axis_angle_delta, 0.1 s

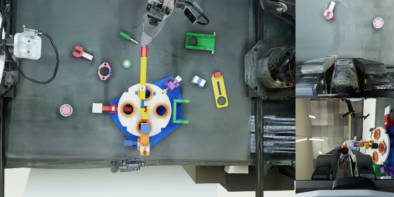R 36 -28 216, -95 31 -1, 2 1 -100, 16. L -7 287 241, 0 -8 -100, -100 0 0, 26. Camera -122 0 852, 3 -6 -100, 0 -100 6

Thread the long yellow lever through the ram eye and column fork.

right position: -0.4 -0.6 -3.0; rotation: -0.69 0.63 0.37 1.5; gripper: 0.0
left position: 0.0 0.0 0.0; rotation: 0.62 -0.22 -0.75 0.1; gripper: 2.6
